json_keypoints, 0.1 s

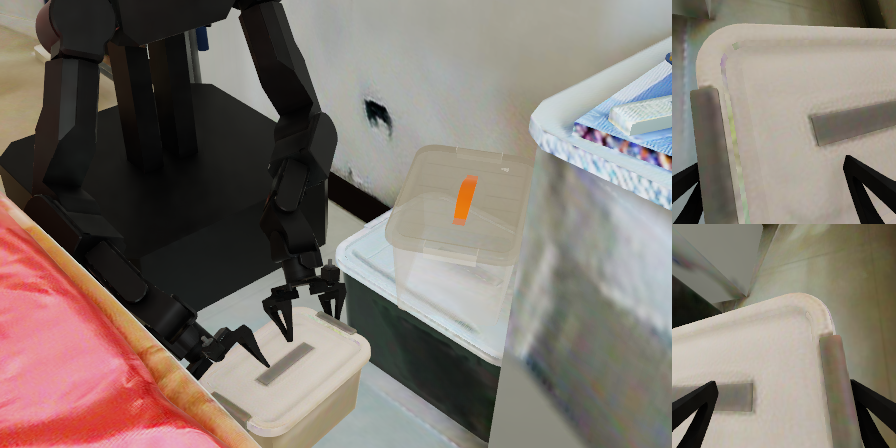R 606 -282 236, 70 36 -62, 13 -91 -39, 100. L 556 -95 213, 63 -26 -73, -8 -96 27, 100. Camera 1434 -793 1263, -61 53 -59, 65 76 0
{"right": {"points": [522.7, -324.9, 310.1, 598.4, -226.8, 258.7, 613.8, -336.3, 212.4]}, "left": {"points": [480.1, -63.6, 300.7, 551.0, -152.5, 229.6, 561.2, -37.5, 197.0]}}

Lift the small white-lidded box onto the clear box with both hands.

{"right": {"points": [518.7, -307.6, 306.7, 590.2, -206.3, 256.1, 609.9, -314.0, 208.8]}, "left": {"points": [473.3, -81.0, 312.9, 541.7, -174.8, 246.1, 557.1, -62.5, 210.1]}}
